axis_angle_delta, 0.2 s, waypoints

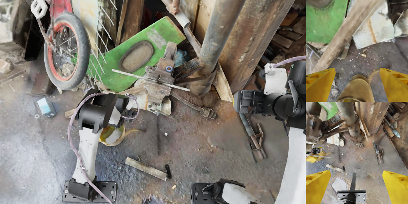R 274 -300 707, 46 -1 -89, -2 -100 0, 94. L 412 157 221, 53 -9 -84, -45 -88 -18, 81. Camera 50 7 1269, 36 1 -93, 2 -100 0

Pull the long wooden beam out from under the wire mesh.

right position: 0.0 0.0 0.0
left position: 4.2 0.2 -2.3; rotation: 0.64 0.05 -0.77 7.9; gripper: 8.0
